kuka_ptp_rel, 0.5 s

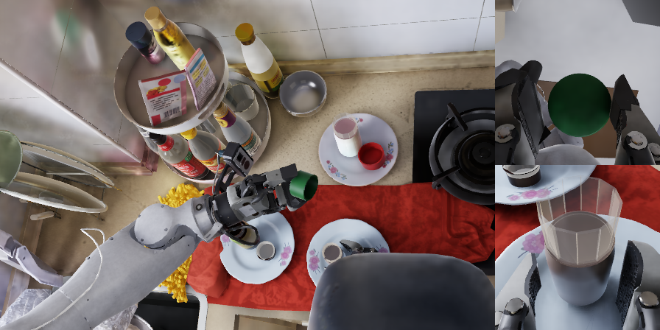R joints -40 -58 -12 -107 -44 26 -6, 291 133 36, 46 86 -22, 88 -47 0, 57. L joints 97 11 -80 -122 -100 -25 -40, 367 164 334, 40 -92 6, 18 15 97, 44. Camera 117 -10 1131, 31 30 -90, 10 -96 -28

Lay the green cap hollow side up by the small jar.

R: PTP_REL {A1 0.60, A2 8.35, A3 -1.10, A4 -8.42, A5 -1.43, A6 -0.22, A7 -1.21}
R: GRIP(58.3)
L: GRIP(0.0)
